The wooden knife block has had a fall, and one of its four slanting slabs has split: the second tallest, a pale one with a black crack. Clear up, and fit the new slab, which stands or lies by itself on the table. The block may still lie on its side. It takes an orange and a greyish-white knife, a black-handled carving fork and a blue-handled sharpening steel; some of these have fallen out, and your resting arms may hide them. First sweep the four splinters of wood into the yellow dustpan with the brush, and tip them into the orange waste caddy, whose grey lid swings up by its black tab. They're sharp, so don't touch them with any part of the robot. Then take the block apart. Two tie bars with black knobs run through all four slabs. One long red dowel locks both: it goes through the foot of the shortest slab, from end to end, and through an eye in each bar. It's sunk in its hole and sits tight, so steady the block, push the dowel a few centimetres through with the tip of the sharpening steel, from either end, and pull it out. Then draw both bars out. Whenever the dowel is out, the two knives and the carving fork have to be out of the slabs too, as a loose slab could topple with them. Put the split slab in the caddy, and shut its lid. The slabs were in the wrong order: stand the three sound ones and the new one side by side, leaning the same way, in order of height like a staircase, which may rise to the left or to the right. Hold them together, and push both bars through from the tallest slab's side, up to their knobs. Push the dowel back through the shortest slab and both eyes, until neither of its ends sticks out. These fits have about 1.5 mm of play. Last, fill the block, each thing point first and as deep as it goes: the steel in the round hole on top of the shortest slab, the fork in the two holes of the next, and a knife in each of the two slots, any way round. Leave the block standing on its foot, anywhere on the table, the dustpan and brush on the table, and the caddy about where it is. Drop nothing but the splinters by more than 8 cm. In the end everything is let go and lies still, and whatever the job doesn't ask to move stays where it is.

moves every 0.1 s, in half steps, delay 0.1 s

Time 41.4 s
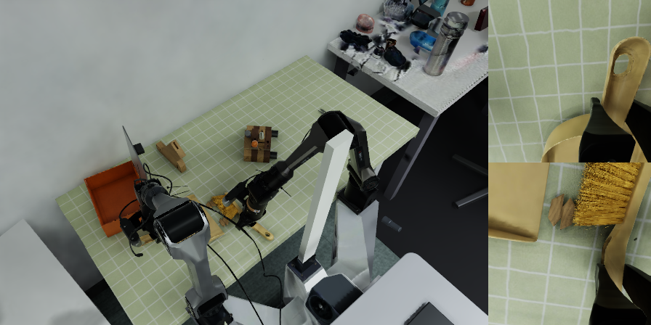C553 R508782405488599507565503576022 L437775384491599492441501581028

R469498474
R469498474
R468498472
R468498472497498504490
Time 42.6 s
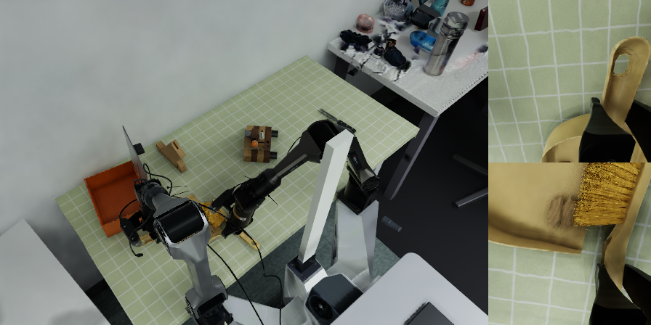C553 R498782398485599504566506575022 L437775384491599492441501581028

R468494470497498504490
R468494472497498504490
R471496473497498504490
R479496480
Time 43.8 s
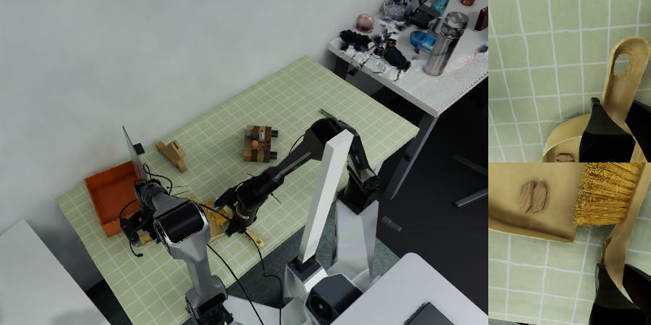C553 R504779400490599506565502576022 L437775384490599492441501581028

R512474517499498506490
R503476512499498508490
R501476508497498510490
R501476510497498510490
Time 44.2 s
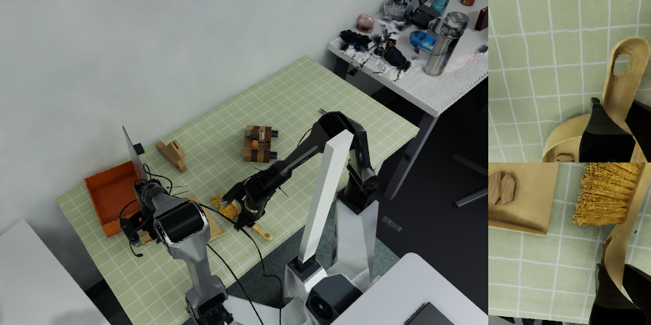C553 R509778403491599506565501576022 L437775384490599492441501581028

R497476510497498508490
R495478509499498508490
R495478509499496508490
R495478507499496508490 L500500500
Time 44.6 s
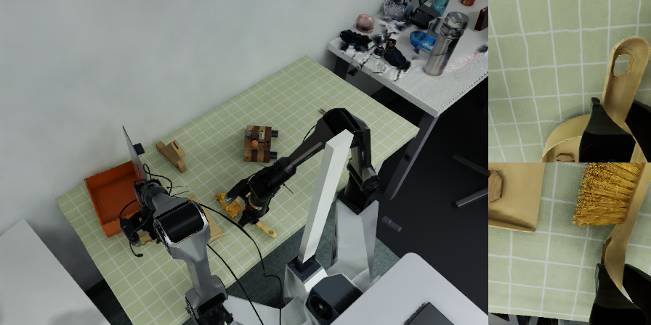C553 R512777405491599506566501575022 L437776384490599492441501581028

R493478507499496510490
R488478503499496510490
R484480500499498510490
R480480498499498510490
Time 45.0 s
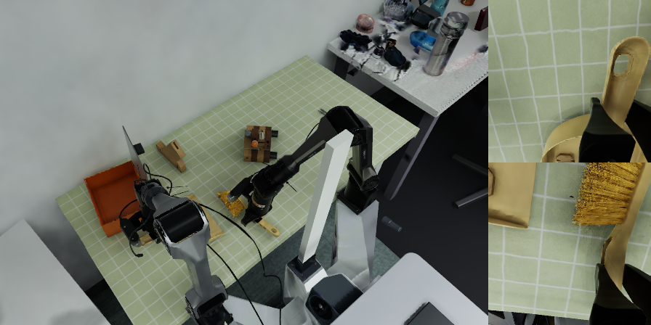C553 R513777406491599506565501576022 L437776384490599492441501581028

R480480498499498508490
R480480498499498508490
R480480498499498508490
R480480498497498508490
R480480498499498508490
R482480498499498508490
R481480496497498508490
R481480496497498508490
R481480496499498508490
R481480494499498508490
R481480494497498508490
R469466492500496514490
R458452489500496518490
R448438488503496522490
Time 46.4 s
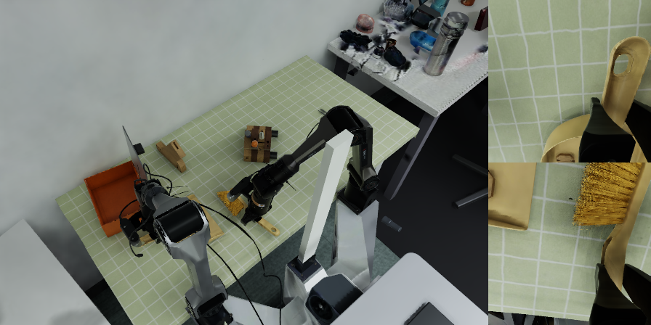C553 R512776406490599506565502576022 L437776384490599492441501581028

R442430489503496524490
R446428490503496524490
R451426494503498522490
R453424498503500522490
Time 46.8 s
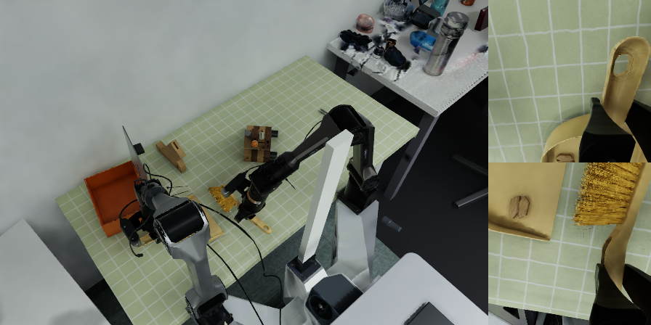C553 R507770405482598507564506577022 L437776384490599492441501581028

R456424499505500522490
R458422503505502524490
R460422505503504524490
R463420509503504524490
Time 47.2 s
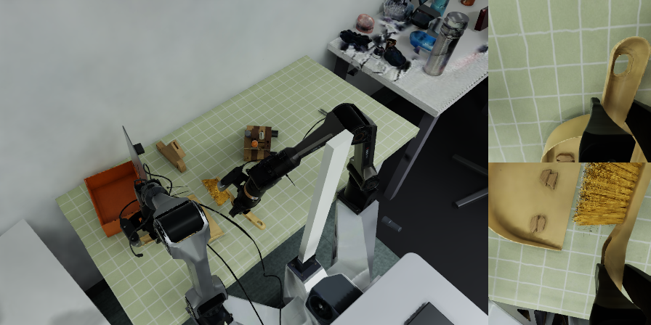C553 R502762406474596510564509576022 L437776384490599492441501581028

R465420512503506522490
R468418516503508522490
R470418520503508522490
R475418523501510524490
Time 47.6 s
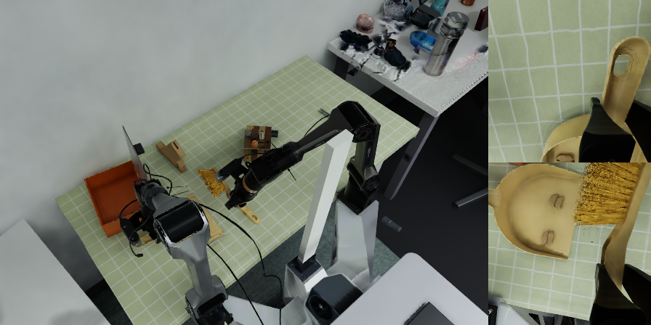C553 R499755407468594512566513574022 L437776384490599492441501581028

R475420527501510524490
R478420533501512522490
R480420535501514522490
R486420538501516522490
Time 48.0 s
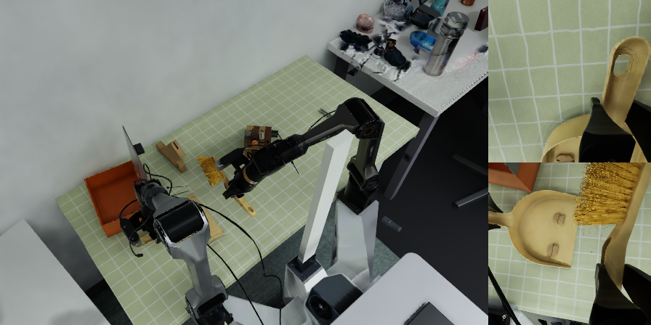C553 R497747411461591514569518570022 L437776384490599492441501581028

R489422540499516522490
R493424541499516522490
R495426543498516520490
R499428542498516520490
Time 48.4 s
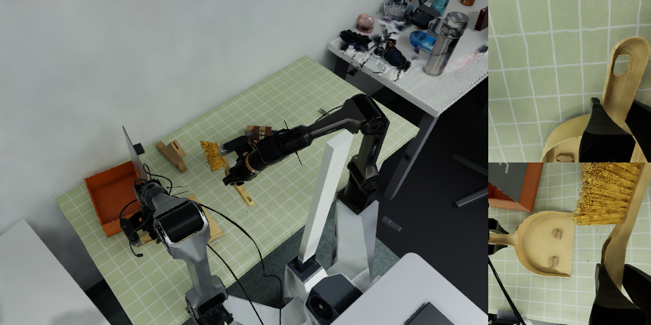C553 R497740416457589517573523564022 L437776384490599492441501581028

R501430544498518520490
R504434546498518520490
R508438547498518518490
R514444547498518516490
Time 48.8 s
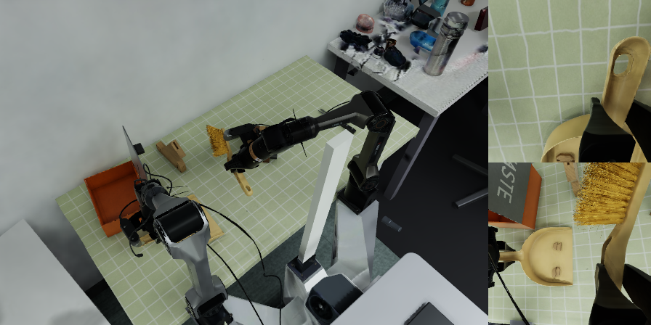C553 R499733422453586520577529556022 L437776384490599492441501581028

R518450546498518516490
R520454546498518514490
R522456546498518514490
R524458547498518514490 L489496493510500487490
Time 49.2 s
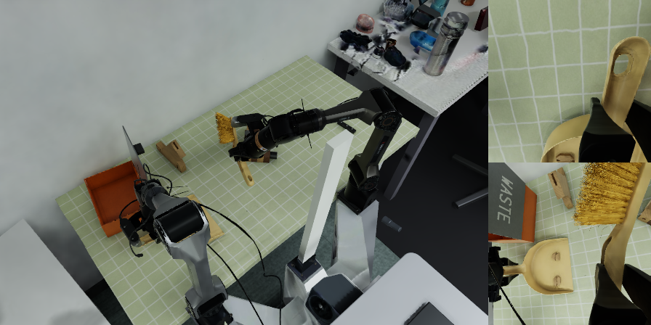C553 R502729429451584523581534547022 L437776384490599492441501581028

R526462545498518514490 L480494486519500474490
R528464545498518514490 L498480502527510473490
R527466543496518515490 L525464525532518478490
R527470541495518513490 L548452545533526488490
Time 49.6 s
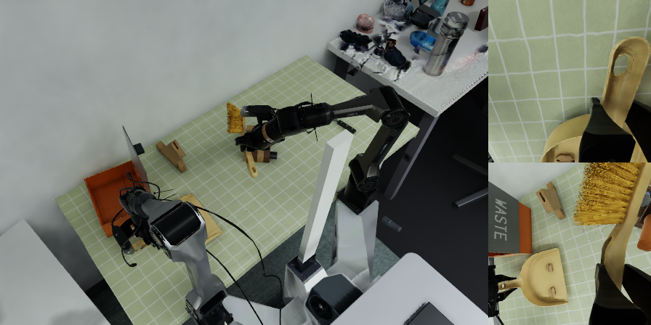C553 R507727435450583526584538538022 L436775382503600500442501582028

R525472537495516513490 L559444551532526494490
R518476528497512510490 L551454542524520499490
R519478524497512510490 L555454542524520499490
R521480526495514513490 L559450541526522501490
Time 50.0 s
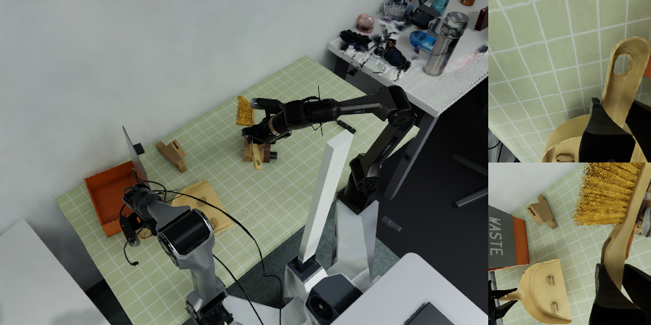C553 R511726441451582529586541529022 L443769389507599514453491588028

R517480522495512513490 L553454536524518501490
R517480524495512513490 L553448538526518501490
R519482524495512513490 L553442540528518501490
R515482520497510510490 L547446537526516499490
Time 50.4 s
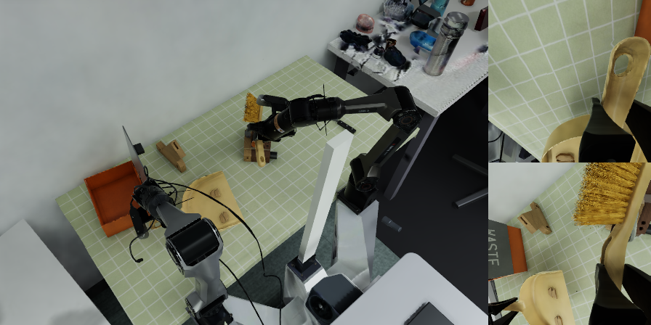C553 R516727444453583531588543522022 L451763394509596525462481590028

R517484520497512510490 L547440539528514499490
R519486522495512511490 L547432541530512498490
R517486520495510511490 L541436535528510501490
R519486520495512513490 L537426538530508500490
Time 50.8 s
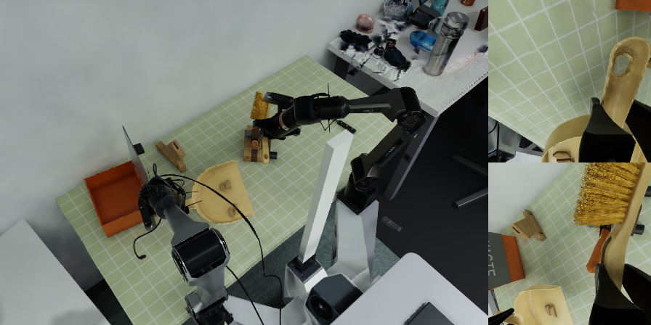C553 R521729448455583532589544513022 L459755400513592537469468589028

R519490520497512512490 L535418540534508500490
R516488516497510510490 L529422537530506500490
R516490518497512510490 L525416537532504500490
R519492520497512510490 L523408538534500500490
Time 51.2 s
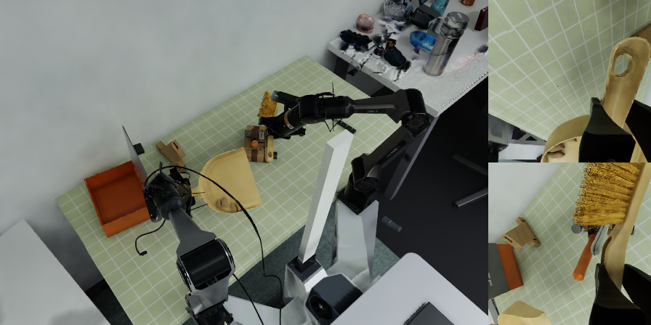C553 R524730450456584533589544506022 L463747404515587547471458586028

R516490516497510510490 L518416532532500500490
R516492516497510510490 L512410533534496500490
R518496518497512510490 L506402534534494500490
R516494516497510510490 L502410530532494500490
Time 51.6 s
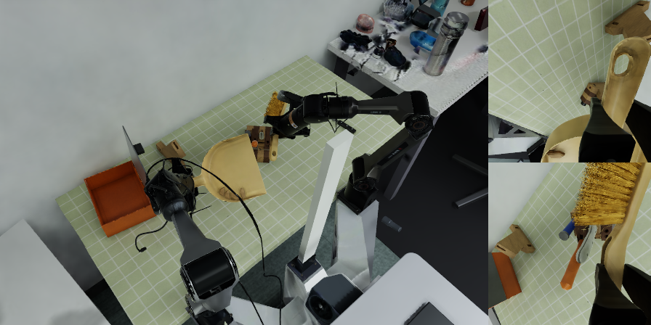C553 R529733453458584534589545498022 L466736409516579560470446579028

R516496516497512508490 L497404529534492500490
R518498516497512508490 L491398527534488498490
R514496514499510508490 L489406526532488498490
R516498516499512508490 L483402522532484498490
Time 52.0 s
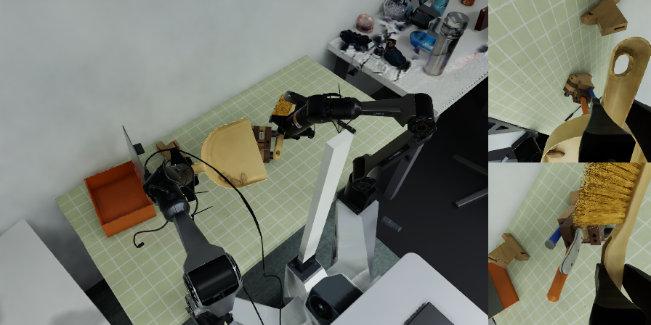C553 R533736455461585534589544491022 L466726412515571569468438571028

R518500516499512508490 L478396519532482498490
R514498514499510508490 L478404517530484498490
R516500514497512508490 L474400515532482498490
R518502516497512508490 L471396512532480498490
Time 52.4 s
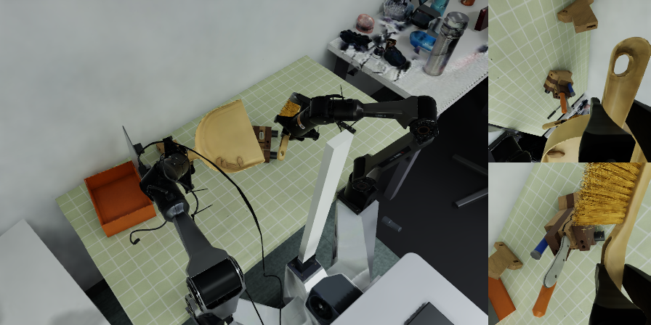C553 R538739457464587535589543484022 L464715415511563577462431562028

R514500514499510508490 L473404509530482498490
R516502512499512506490 L469400508530480498490
R516504514499512506490 L464398504530478498490
R514500512499510506490 L466406504528480497490
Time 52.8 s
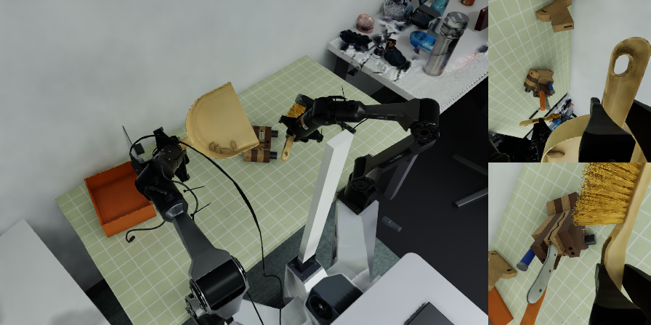C553 R542743459468588535588542477022 L459704417505554584457425550028

R514502512499510506490 L464404500528478497490
R514502512499510506490 L464406498528480497490
R514502512501510506490 L463410496526480499490
R505494509503506508490 L473430497522486499490
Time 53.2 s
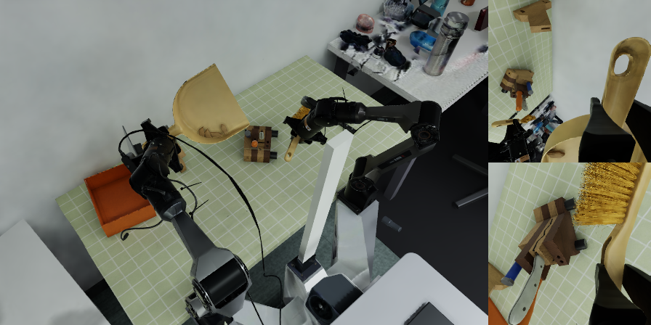C553 R546747460471589535587540469022 L454694417497545589451422538028

R501492508503504508490 L477438497518486500490
R499490510503504508490 L477444497518486500490
R499492510503504506490 L475444497518486500490
R499490510503504506490 L475448497516488500490
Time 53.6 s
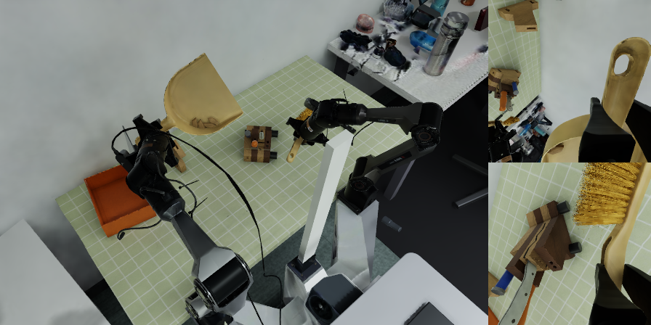C553 R549749460473590535586539466022 L450688417492540591448420531028

R497490508503504508490 L481450496514490500490
R497488508503504508490 L484454498514492500490
R495488507503502508490 L486460500512492499490
R495488507503502508490 L484462500512492499490
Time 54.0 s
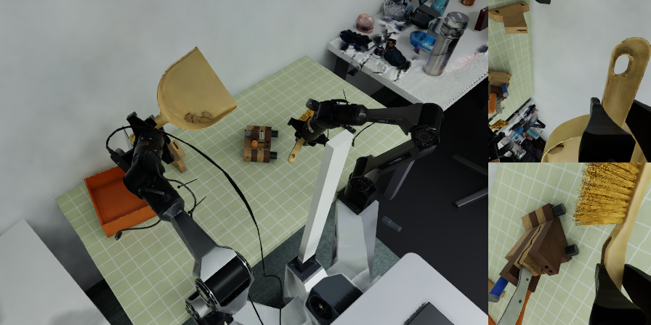C553 R550750461475590535585538464022 L448684417489537592447419526028

R495488507503502508490 L486462500512492499490
R493486507503502508490 L488468499510494499490
R491484507503500508490 L492472501510494499490
R489482507503500508490 L494476503508496501490
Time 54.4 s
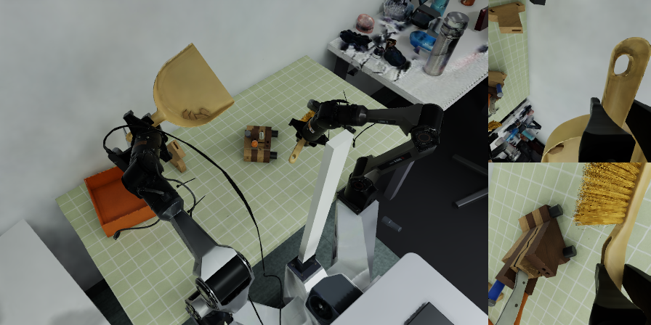C553 R551751461475591534585538462022 L446682417487536592446419524028

R489482507505498507490 L494476503508496501490
R487482508505498507490 L494476501508496501490
R487482508505498507490 L492476501508496501490
R489480507505498507490 L494476501508496501490
R489482507505498505490 L494476503508496501490
R489482507505498505490 L496476502508496501490
R489482507505498505490 L494476501508496501490
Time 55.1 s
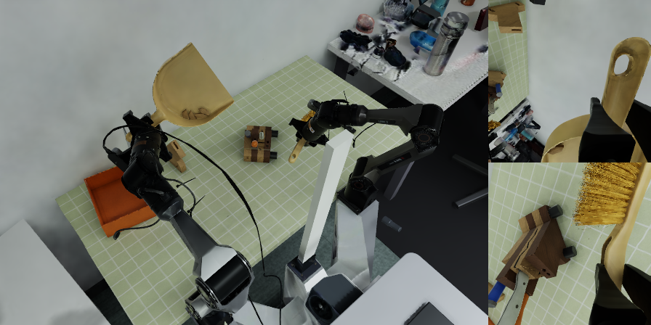C553 R551751461475591534584538461022 L446682417487536592445420523028

R489482507505498505490 L492476501508496501490
R489482507505498507490 L494476501508496503490
R489482505505498505490 L494476503508496503490
R491484505505498505490 L494476503508496501490
R491486505502498504490 L494476501508496501490
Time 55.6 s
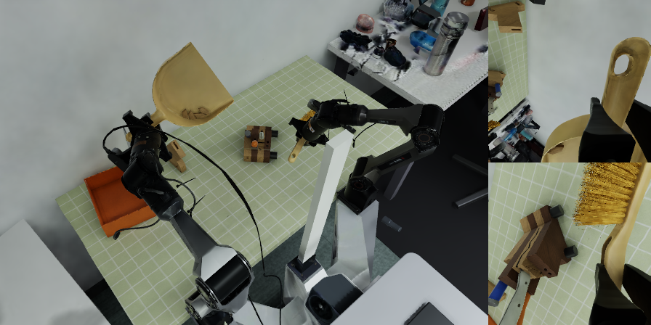C553 R551750461474590535584539462022 L446682417487536593445420523028

R493488505 L494478501508496501490
R493488505 L494478501508496503490
R493490505 L494478501508496501490
R492490503 L494478501508496501490
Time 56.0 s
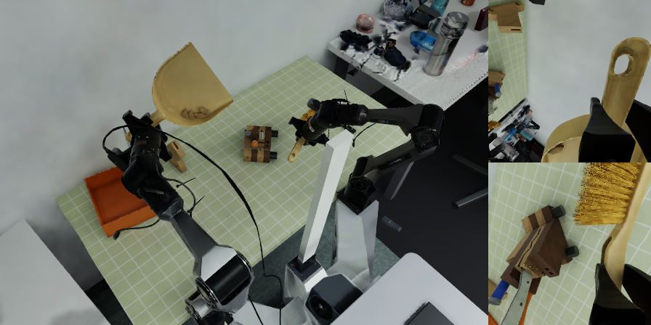C553 R550750461474590535584539462022 L446682417486535593445420523028

R494490503 L494478501508496501490
R494490503 L496478500508498501490
R494490503 L496478500508498501490
R494490503 L496478502508498501490
R494490503 L496480502506498501490
R496492502 L496480502506498503490
R498496502 L496480502506498503490
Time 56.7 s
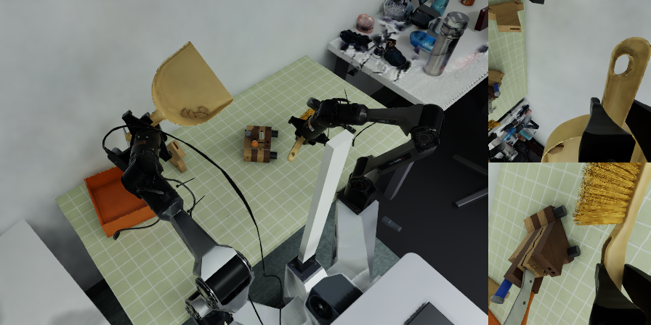C553 R550749462473590535584540463022 L446682417487535593445420522028

L496480500506498503490
L496478500506498503490
R510508503500504500490 L475458495512488501490
R521520504498510498490 L453438492518480500490
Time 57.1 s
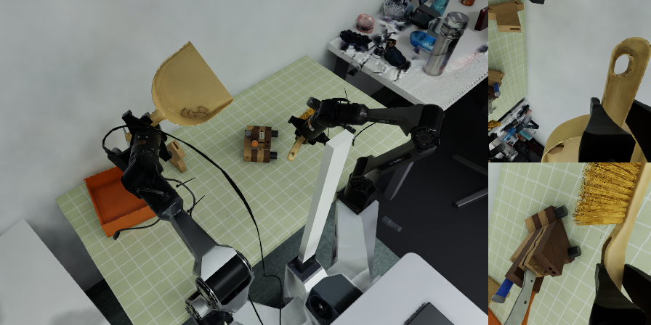C553 R550749462473590535584540463022 L445681417486535593445419522028

R525522503496510498490 L450434490518480498490
R529528503494512497490 L438434487518476498490
R531530502494514497490 L432434484518474496490
R526528501496510497490 L440440485518476496490
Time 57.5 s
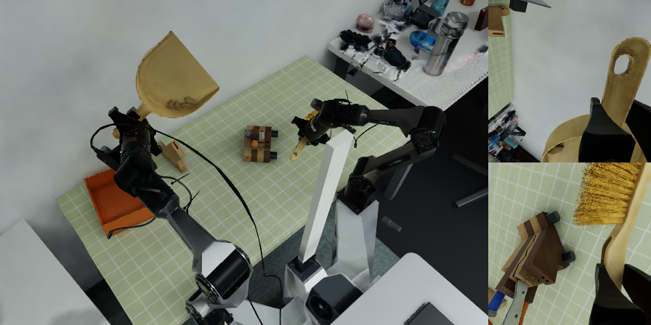C553 R553752463476591535582538457022 L438674415477530593442419512028

R528530501493510495490 L434446484516476496490
R530532500493512495490 L423452481514474496490
R526530499493510495490 L429458482512476499490
R528534497493510493490 L427468481510474497490
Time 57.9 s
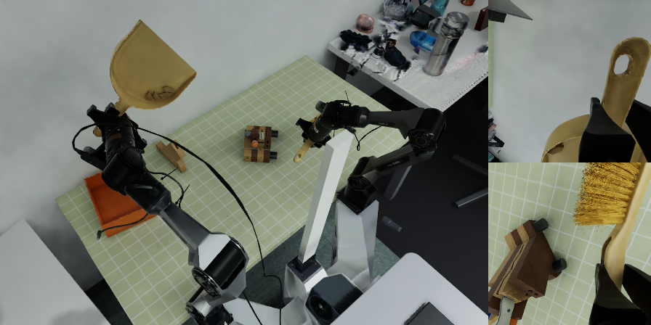C553 R558755463481592534580535451022 L427669413467527591438421501028

R530536496491512493490 L419474480508474497490
R528532497493510493490 L427476481506476497490
R530534496491512493490 L423486479504476498490
R532536494491512493490 L421496477502476496490
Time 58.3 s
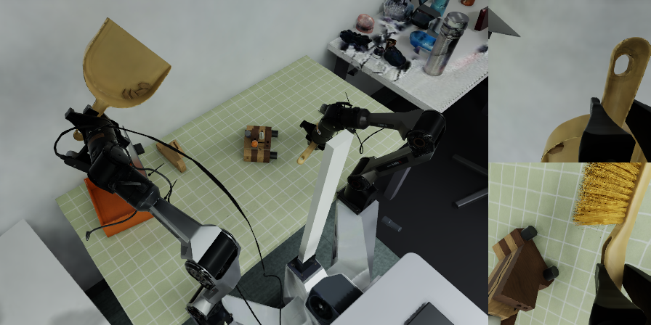C553 R561758463484593533578532446022 L416668411458528586436424493028

R530532494491510493490 L431496480502480498490
R529534492491508491490 L431506480500480496490
R531536490491510491490 L429512480496480497490
R527532491491508491490 L438510483498482496490
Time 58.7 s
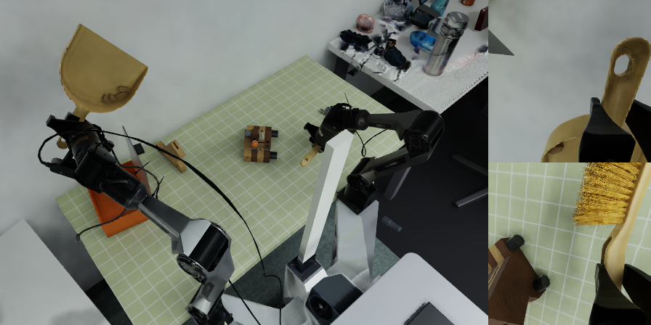C553 R566762463489595530575528440022 L405672408451533581433426489028

R529532490489510491490 L438520483494484497490
R533534490489510491490 L438528483493484495490
R529532488489508491490 L448522484494488497490
R529532486489508491490 L448530484491488495490
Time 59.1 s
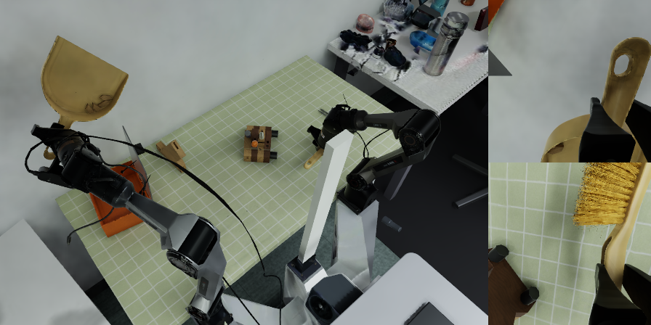C553 R570767462495596526573521435022 L394680406446541574430430488028

R530534484489508491490 L448536484489488495490
R528530484489506491490 L456530485491488495490
R528530482489506491490 L456536485489490495490
R530532482487506490490 L456542485487490494490
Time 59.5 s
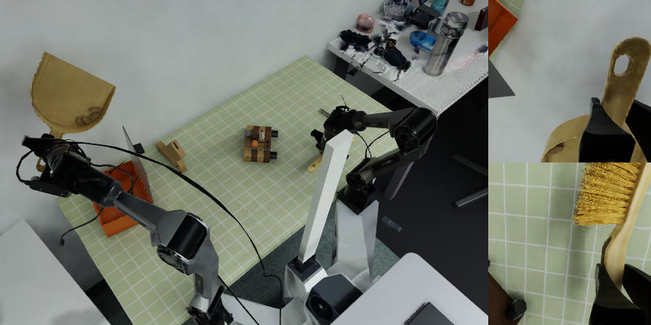C553 R573770461499598522571516432022 L387688404446549568427432490028

R526530483487506492490 L460534487490492497490
R524530483487506492490 L462542486489492495490
R524532481487504492490 L462548485487492494490
R520530483491504493490 L466540486487492495490
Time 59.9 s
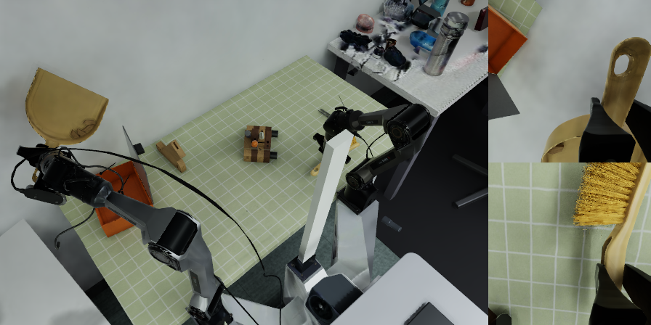C553 R577774460504599516570508429022 L381699402447558562423436494028

R516528486493502495490 L468550486485494494490
R511528489496502497490 L468554486485494494490
R509524491496502497490 L474544487487496495490
R509522493 L474552485485496494490
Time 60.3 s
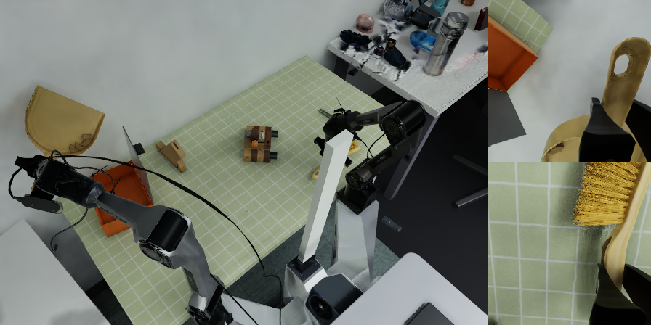C553 R578777459505599514570506429022 L378709400449566555420440498028

R509522493 L476560483483496492490
R511520493 L480552484485496494490
R511518493 L482558484483496492490
R511518493 L484564484483498492490
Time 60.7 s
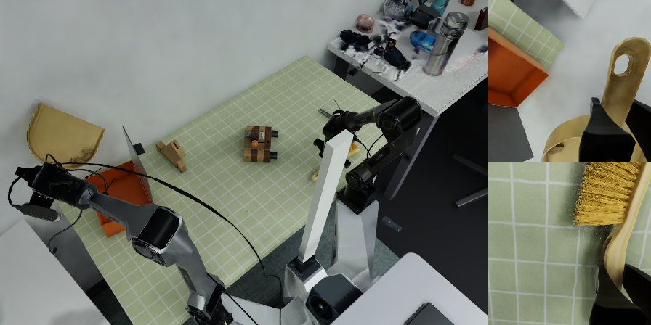C553 R577779459505599513570506429022 L375719397453574548416445503028

R509516493 L486554488485498494490
R509514493 L490560487483500492490
R509514491 L490564485481502492490
R511514491 L492554487483500492490
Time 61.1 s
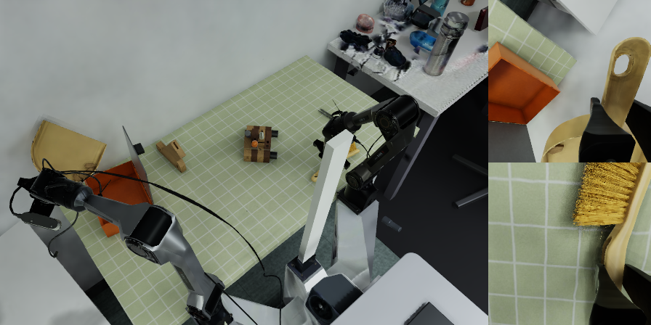C553 R577781459505599513569506428022 L374732394459583539413452509028

R511512491 L496560486481502492490
R511510491 L500564486479504491490
R511508491 L501554488483504492490
R511508491 L503560488481504490490
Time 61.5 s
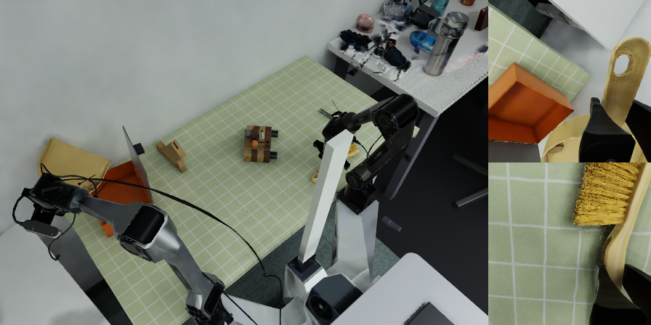C553 R577781459505599513570506428022 L374742391465588531410459515028

R511508491 L504566485479506491490
R511508491 L505556489481504492490
R511508491 L501534494488504497490
R511506491 L500510498
